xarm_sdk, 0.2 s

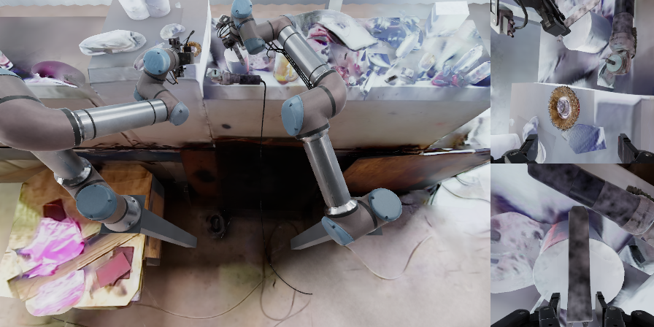R 799 39 143, 37 13 -92, -43 90 -5, 41. L 628 260 242, 74 -4 -68, -68 -4 -74, 88. Camera -203 -17 1087, 37 0 -93, 1 -100 0
right.set_servo_cartesian([798.9, 39.3, 142.5, -177.1, 22.6, -153.1])
right.set_gripper_position(402)
left.set_servo_cartesian([628.4, 260.3, 242.2, -132.5, -3.2, -90.1])
left.set_gripper_position(849)

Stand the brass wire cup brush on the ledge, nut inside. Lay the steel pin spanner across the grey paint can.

right.set_servo_cartesian([778.4, 32.4, 195.9, -177.1, 22.8, -153.1])
right.set_gripper_position(550)
left.set_servo_cartesian([628.5, 260.2, 242.0, -132.5, -3.2, -90.1])
left.set_gripper_position(850)
